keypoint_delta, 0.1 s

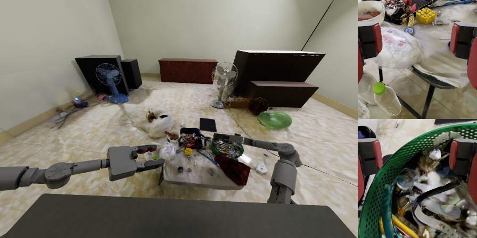R 393 701 624, -33 62 72, 92 39 8, 106. L -140 627 392, 72 50 47, 52 5 -85, 106. Base. Camera 775, 0 62 79, 100 -1 0

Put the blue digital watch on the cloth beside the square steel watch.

R489500499503502499495498499 L500500500 B500500500
